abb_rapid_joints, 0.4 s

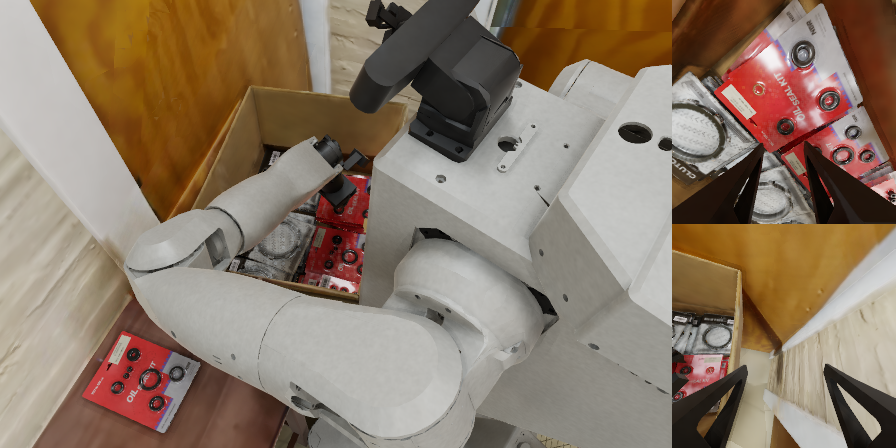R joints 2 -5 -33 130 55 -38 83, 469 -430 212, 78 3 -63, 33 -87 37, 89. L joints 66 8 -108 -86 41 54 22, 405 -206 -75, -2 -19 -98, -98 18 -2, 47. Camera -14 342 979, 31 -40 -86, -79 -61 0
T_ROB_R: MoveAbsJ [2.4,-4.6,-33.4,130.4,55.3,-38.3,82.9], vmax, fine, tool0;
T_ROB_R: g_MoveTo 88.9;
T_ROB_L: MoveAbsJ [65.8,8.3,-108.4,-85.5,40.8,54.4,22.1], vmax, fine, tool0;
T_ROB_L: g_MoveTo 46.7;

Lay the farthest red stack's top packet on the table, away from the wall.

T_ROB_L: MoveAbsJ [64.7,4.7,-111.0,-80.4,34.4,54.4,27.5], vmax, fine, tool0;
T_ROB_L: g_MoveTo 46.6;
